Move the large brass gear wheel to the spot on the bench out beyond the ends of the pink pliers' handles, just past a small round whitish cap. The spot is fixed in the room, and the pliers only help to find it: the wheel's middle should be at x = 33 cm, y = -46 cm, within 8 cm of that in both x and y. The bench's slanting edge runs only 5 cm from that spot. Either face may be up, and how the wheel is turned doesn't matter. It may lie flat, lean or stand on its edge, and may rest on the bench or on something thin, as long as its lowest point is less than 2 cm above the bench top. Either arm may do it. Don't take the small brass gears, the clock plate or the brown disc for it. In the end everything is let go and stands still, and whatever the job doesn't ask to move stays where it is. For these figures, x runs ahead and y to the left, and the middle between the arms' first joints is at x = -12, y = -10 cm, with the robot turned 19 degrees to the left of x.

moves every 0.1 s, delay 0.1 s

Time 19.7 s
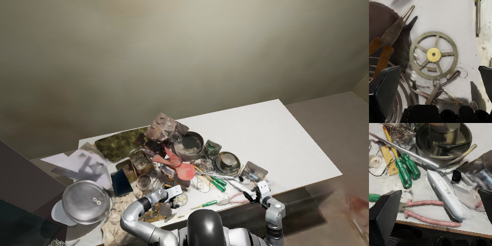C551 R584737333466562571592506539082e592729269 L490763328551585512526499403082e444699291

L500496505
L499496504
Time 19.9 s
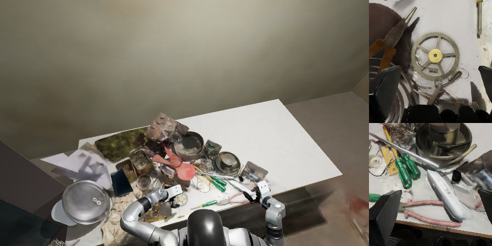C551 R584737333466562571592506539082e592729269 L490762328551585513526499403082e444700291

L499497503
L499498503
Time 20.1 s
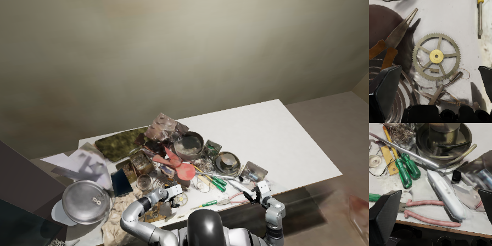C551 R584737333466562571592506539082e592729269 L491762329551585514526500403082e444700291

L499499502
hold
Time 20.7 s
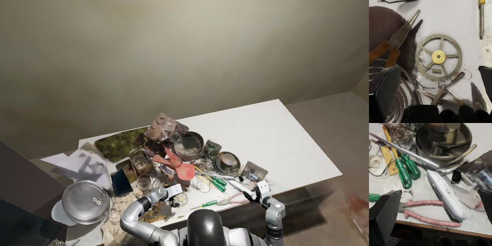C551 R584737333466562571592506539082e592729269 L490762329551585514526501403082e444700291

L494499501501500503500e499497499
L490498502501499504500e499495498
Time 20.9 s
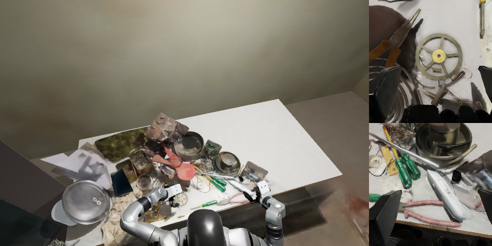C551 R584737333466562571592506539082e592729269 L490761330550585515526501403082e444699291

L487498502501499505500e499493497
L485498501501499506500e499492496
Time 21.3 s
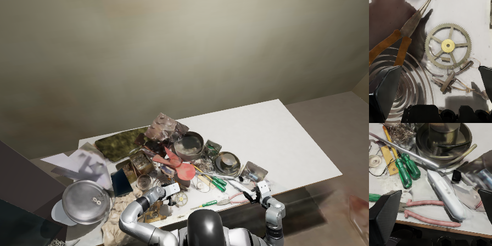C551 R584737333466562571592506539082e592729269 L486760331546587518527505404082e444697290

L477497499500497508500e498491493
L475497499500496508500e497491491
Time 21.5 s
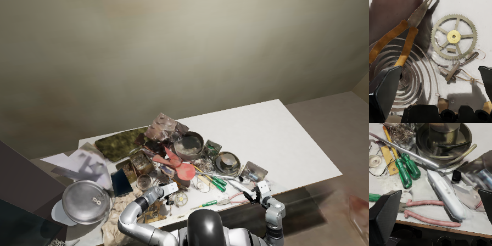C551 R584737333466562571592506539082e592729269 L481758332540589521529509405082e443695288

L474497498500495507500e497492490
L474496497500494507500e496493489
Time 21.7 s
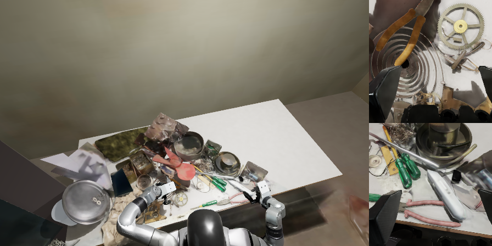C551 R584737333466562571592506539082e592729269 L476757333535591523532511406082e443693286

L474497496500493506500e496495488
L475498495499493505500e496497488
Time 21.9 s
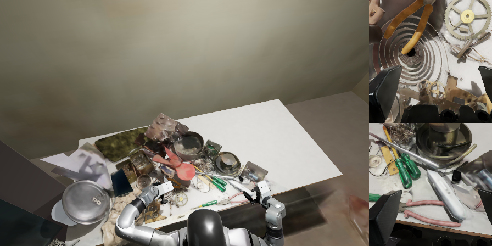C551 R584737333466562571592506539082e592729269 L472755333531592526535514407082e442692284

L477498495499493504500e496498488
L480499494499493502500e496500488
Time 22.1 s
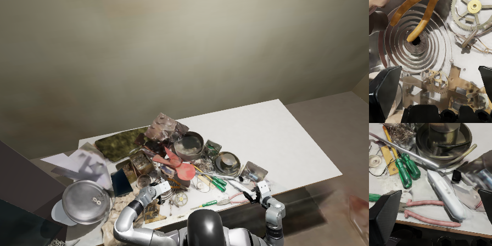C551 R584737333466562571592506539082e592729269 L468754332528592528539516409082e441692281

L483500493499493501500e496502488
L487501493499494500500e496504490
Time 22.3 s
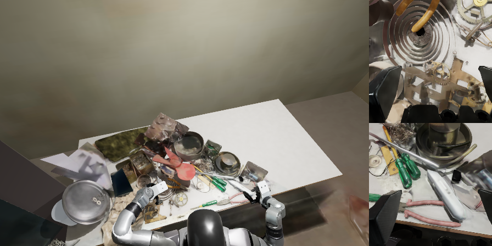C551 R584737333466562571592506539082e592729269 L464753332526592530544516412082e440692279

L492502495499495498500e496506492
L497502497499496497500e496508494
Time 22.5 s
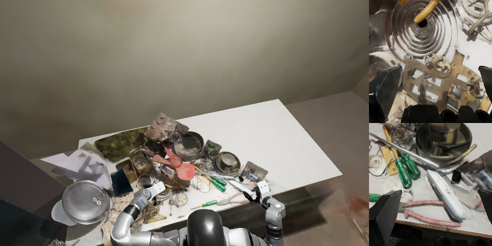C551 R584737333466562571592506539082e592729269 L462753331525592531547516413082e440693277

L502502498499497495500e496512496
L507505496498498494500e495516497
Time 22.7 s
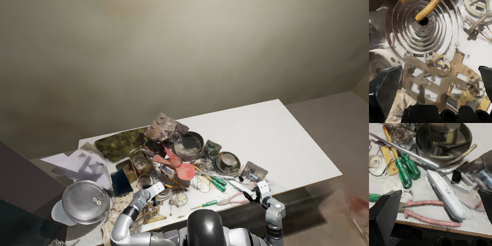C551 R584737333466562571592506539082e592729269 L461753331526591533550517415082e439694275

L511512492495499493500e494520499
L513523484490501494500e496519503
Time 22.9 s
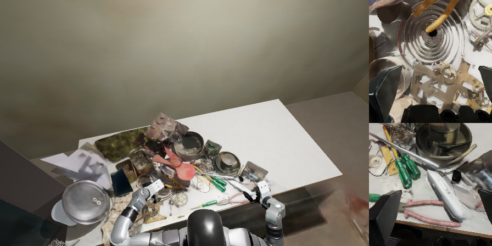C551 R584737333466562571592506539082e592729269 L463749335531587539552519417082e438697275

L511527480487502496500e498513505
L517514490493504496500e499512507
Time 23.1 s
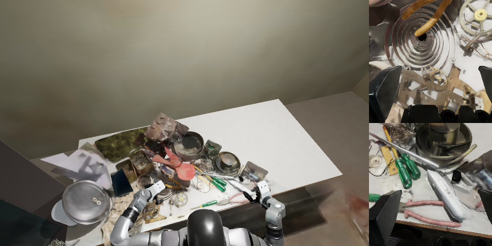C551 R584737333466562571592506539082e592729269 L466753332536587534552511415082e437701275

L520509495495506496500e500511510
L521509494495507497500e501510511
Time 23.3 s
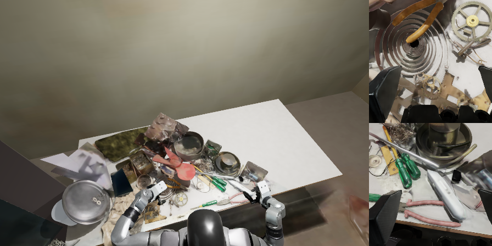C551 R584737333466562571592506539082e592729269 L470754332540586531550508414082e437703277

L520508494495508498500e502508512
L520507493495509499500e502506513
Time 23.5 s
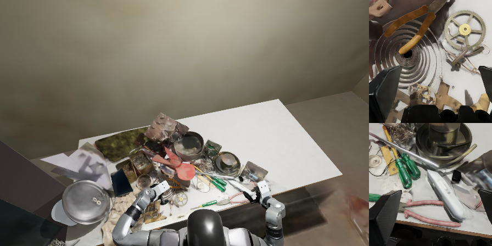C551 R584737333466562571592506539082e592729269 L474755332544585528546505412082e437706279

L519506494496509499500e503504513
L518505493496509500500e503503513
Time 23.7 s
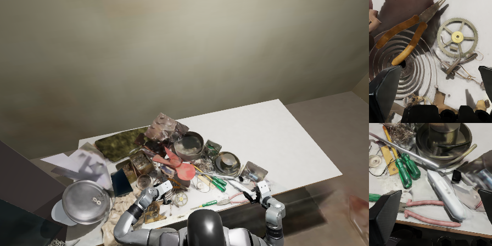C551 R584737333466562571592506539082e592729269 L479755332547585524541503409082e438707282

L517504494497509501500e504502513
L515503494497509502500e504500513
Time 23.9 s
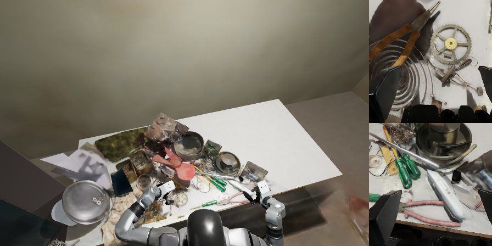C551 R584737333466562571592506539082e592729269 L483755332550584521536502407082e438708284

L512503494498508502500e504499511
L509503494498507503500e503499509
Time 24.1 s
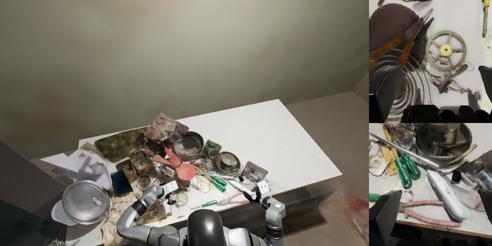C551 R584737333466562571592506539082e592729269 L486755331551584517531501405082e439708287

L508502495498506503500e503498508
L505501497499505503500e503498507
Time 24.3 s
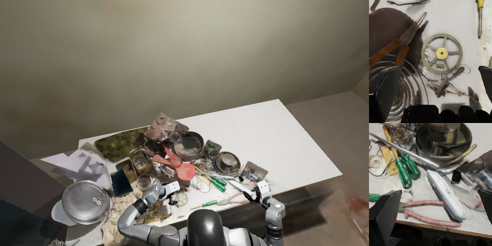C551 R584737333466562571592506539082e592729269 L488756331551585514526500404082e440708289

L502501497499503502500e502498504
L500501497e501498502
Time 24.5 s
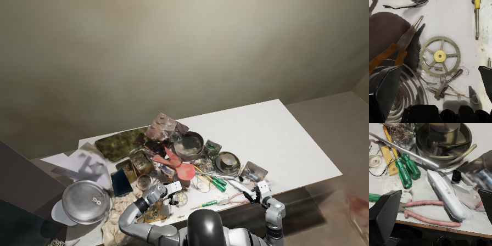C551 R584737333466562571592506539082e592729269 L490756330550586512524500403082e440708290

Le500498501
hold
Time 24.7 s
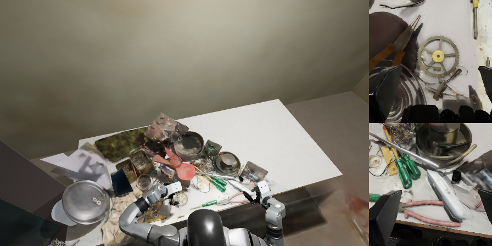C551 R584737333466562571592506539082e592729269 L490756330550586511523499403082e440708291

hold
hold
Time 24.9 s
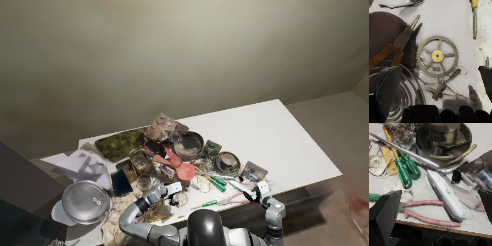C551 R584737333466562571592506539082e592729269 L490756329550586511522499403082e440708291

hold
hold
hold
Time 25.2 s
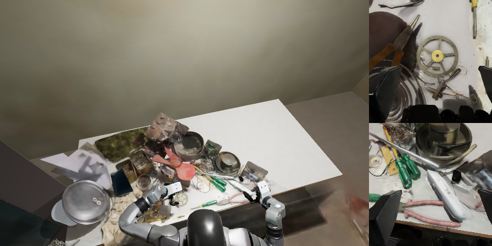C551 R584737333466562571592506539082e592729269 L490756329550586511522499403082e440708291

hold
hold
